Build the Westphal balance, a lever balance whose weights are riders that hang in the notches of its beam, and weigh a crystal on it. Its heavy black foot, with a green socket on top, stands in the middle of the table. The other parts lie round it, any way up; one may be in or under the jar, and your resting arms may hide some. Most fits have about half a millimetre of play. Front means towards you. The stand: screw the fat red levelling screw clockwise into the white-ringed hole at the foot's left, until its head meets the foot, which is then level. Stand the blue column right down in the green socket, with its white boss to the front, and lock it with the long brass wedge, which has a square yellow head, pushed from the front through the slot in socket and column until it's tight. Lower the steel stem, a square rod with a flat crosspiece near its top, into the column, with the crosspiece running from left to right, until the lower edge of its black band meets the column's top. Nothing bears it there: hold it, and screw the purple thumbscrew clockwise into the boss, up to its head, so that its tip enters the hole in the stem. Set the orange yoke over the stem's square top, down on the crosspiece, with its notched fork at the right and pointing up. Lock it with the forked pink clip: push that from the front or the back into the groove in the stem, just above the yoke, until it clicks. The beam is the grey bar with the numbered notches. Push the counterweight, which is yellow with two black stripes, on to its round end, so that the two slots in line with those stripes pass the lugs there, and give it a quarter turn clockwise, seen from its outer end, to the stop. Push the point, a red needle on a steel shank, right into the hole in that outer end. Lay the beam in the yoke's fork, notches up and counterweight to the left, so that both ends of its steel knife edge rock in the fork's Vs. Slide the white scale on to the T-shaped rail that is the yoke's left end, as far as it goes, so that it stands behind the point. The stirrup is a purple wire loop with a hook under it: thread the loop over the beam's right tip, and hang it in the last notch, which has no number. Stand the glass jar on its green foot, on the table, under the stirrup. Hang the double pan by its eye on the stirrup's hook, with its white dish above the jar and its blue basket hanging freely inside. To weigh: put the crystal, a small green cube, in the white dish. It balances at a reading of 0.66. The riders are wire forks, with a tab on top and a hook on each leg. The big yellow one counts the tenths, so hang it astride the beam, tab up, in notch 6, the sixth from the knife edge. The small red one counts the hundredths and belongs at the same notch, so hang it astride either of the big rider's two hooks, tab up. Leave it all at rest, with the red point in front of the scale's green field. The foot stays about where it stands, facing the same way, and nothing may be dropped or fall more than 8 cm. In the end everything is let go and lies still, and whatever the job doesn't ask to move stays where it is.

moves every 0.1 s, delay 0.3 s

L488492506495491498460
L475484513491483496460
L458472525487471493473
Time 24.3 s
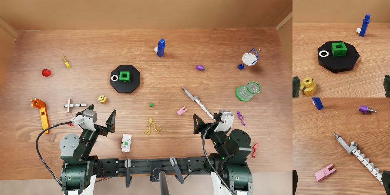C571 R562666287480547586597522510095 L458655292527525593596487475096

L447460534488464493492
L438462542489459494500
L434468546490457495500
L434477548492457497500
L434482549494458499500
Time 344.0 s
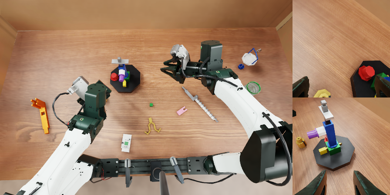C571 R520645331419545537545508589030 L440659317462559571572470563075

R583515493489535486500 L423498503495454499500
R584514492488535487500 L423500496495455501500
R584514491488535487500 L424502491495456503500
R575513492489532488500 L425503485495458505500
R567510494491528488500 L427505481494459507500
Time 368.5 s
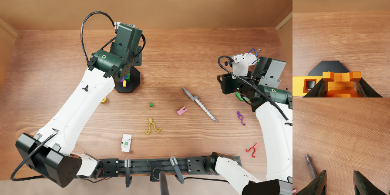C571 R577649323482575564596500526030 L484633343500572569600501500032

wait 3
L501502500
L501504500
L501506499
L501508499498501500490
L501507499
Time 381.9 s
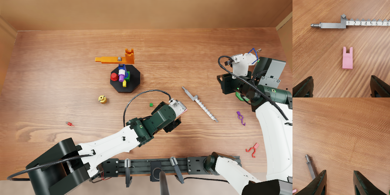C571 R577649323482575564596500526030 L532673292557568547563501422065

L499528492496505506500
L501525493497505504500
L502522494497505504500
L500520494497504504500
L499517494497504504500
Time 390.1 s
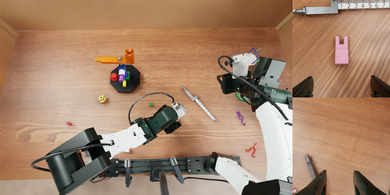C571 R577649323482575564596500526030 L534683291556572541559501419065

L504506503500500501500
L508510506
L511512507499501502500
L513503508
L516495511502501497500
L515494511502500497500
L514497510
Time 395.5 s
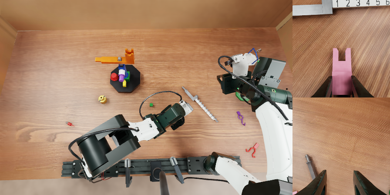C571 R577649323482575564596500526030 L543694296556573539557501418021

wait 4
L498488500
L498475500
L484460506500493500490
L472447513502487497490
L459440522504480495490
L446447524503476496490
L436460521501473499490
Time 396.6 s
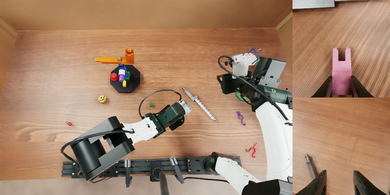C571 R577649323482575564596500526030 L540690295552577538558501419021

L434464520501472500490
L434463520501472499490
L434462521502472498490
L434462520502472498490
L435461520502472499490
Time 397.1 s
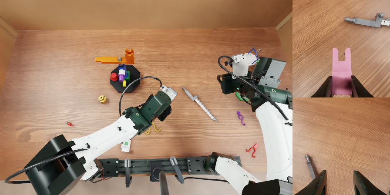C571 R577649323482575564596500526030 L519669304541574554579501438021

L438457521503472498490
L440449525506472497490
L440448524506472497490
L439449523506473497490
L458464520505480498490
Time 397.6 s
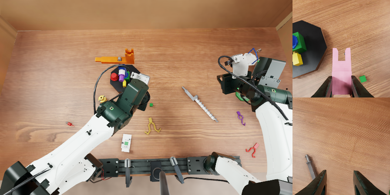C571 R577649323482575564596500526030 L493657312519576563595502469021

L477478516505488498490
L490490511503494499490
L492496509501495500490
L495496510501496500490
L496494511502496499490
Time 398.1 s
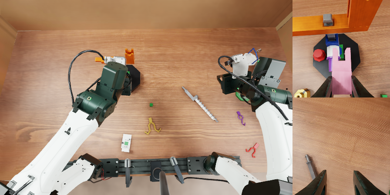C571 R577649323482575564596500526030 L476644321504572569600501494021

L496494511502497499490
L496494510502497499490
L497494507502498499490
L499493504
L499493502
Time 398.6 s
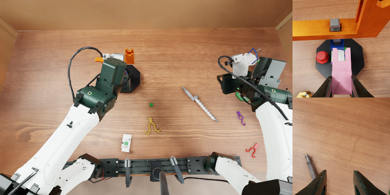C571 R577649323482575564596500526030 L474645324501573568600501497021

L500493502
L499494502
L500493502
L500494502
L499494502
L499493502
L499494502
L500494502
L500494502
L500494502
L500493502
L500494502
L500494501
L499495501
L499496501
L499495501
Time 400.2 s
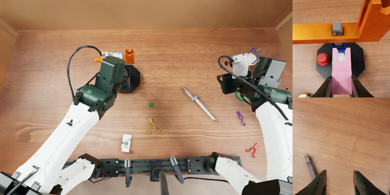C571 R577649323482575564596500526030 L474644325501573569600501498021

L499495501
L499495501
L499495501
L500496501
L499496501
L499497500
L499497500
L498497504
L498497507502498500490
L498498507
L498501507
L497502507
L497501507
L499503506
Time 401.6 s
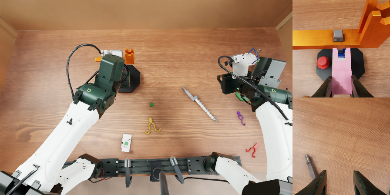C571 R577649323482575564596500526030 L473643327501571570600500499021

L500504506
L500504504
L500503501
hold
hold
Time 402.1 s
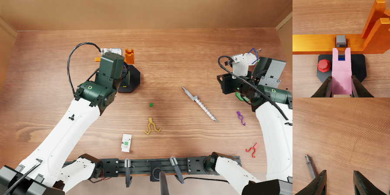C571 R577649323482575564596500526030 L473644329500571571600500500021

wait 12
L500502500501500500490
L500502501
L500504500
L499505500
L499505500
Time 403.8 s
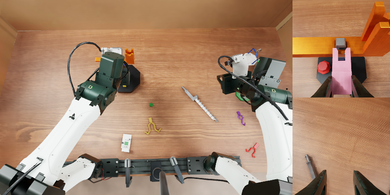C571 R577649323482575564596500526030 L473644330500570572600500500021

L499505501
L499505502
L499504502
L499503502
L499502502
L499502502
L499502502
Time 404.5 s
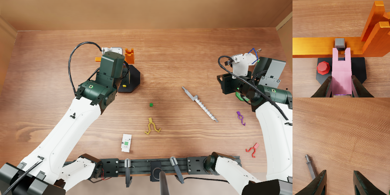C571 R577649323482575564596500526030 L473644331500570571600500499021

L500500500
L500500500
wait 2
L499500500
L499499502
L499499504
L499499506
L499499508
L500499509
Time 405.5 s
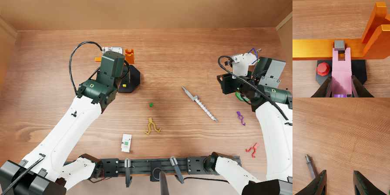C571 R577649323482575564596500526030 L473645332500570571600500500021

L501499508
L501499506
L501499503
hold
hold
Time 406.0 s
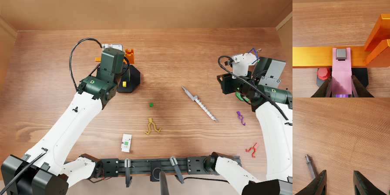C571 R577649323482575564596500526030 L473645335499570572600501500021

hold
hold
hold
L500499500500501500517
L500499500500501500517
L500499500501500500512
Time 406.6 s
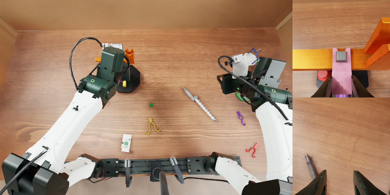C571 R577649323482575564596500526030 L473645335499570572600501500021

L500498500
L500498499
L500498499
L500498499
L500498499
L500498499
L500498499
L499499499
L499499499
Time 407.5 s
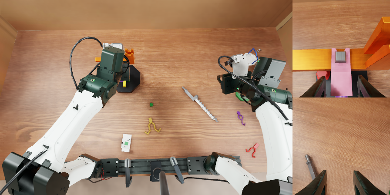C571 R577649323482575564596500526030 L473645335500570571600501499036

L499499498
L499499498
L499499498
L499499498
L499499498
L499499498
L499499498
L499499498
L499500499
L499500499
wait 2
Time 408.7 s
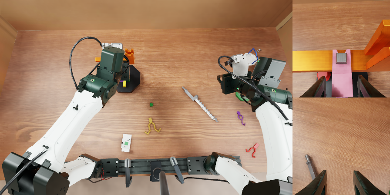C571 R577649323482575564596500526030 L473645336500570572600501500036

L500495492
L499483480
L499478474
L501482483
L503491494
L502501499
